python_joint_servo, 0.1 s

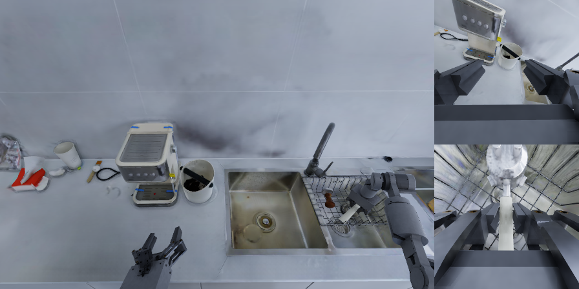R joints 112 -79 -54 -63 -11 69 39, 617 -654 114, 25 -34 -91, -82 -57 -1, 21. L joints 111 107 -20 -104 88 80 -92, 363 146 408, 91 -6 -40, 7 -95 31, 66. Torso joints 34. Base. Camera 105 2 992, 73 0 -68, 0 -100 0
right.servo_j([1.951, -1.380, -0.950, -1.096, -0.192, 1.212, 0.683])
right.gripper.move(0.021)
left.servo_j([1.939, 1.869, -0.344, -1.814, 1.541, 1.401, -1.610])
left.gripper.move(0.066)
torso.move(0.034)
base.move(0.000, 0.000, 0.000)

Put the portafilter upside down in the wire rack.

right.gripper.move(0.046)
